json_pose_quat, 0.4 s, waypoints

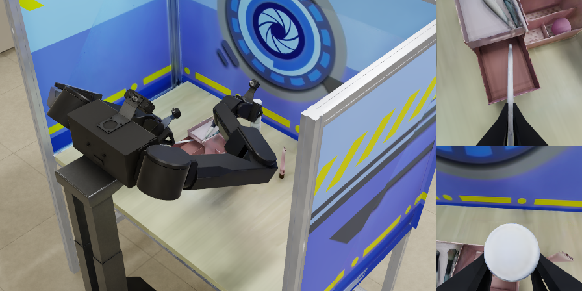R 621 0 256, 81 5 -59, 6 -100 -1, 38. L 388 207 136, 53 -19 -83, -34 -94 0, 5. Camera -744 -1095 1513, 57 53 -63, 69 -73 0
{"right": {"position": [0.621, 0.000, 0.256], "rotation": [0.016, -0.890, -0.023, -0.454], "gripper": 0.038}, "left": {"position": [0.388, 0.207, 0.136], "rotation": [0.050, 0.942, -0.164, 0.288], "gripper": 0.005}}

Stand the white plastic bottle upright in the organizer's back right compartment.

{"right": {"position": [0.623, 0.017, 0.238], "rotation": [0.013, -0.890, -0.021, -0.455], "gripper": 0.031}, "left": {"position": [0.388, 0.208, 0.136], "gripper": 0.000}}
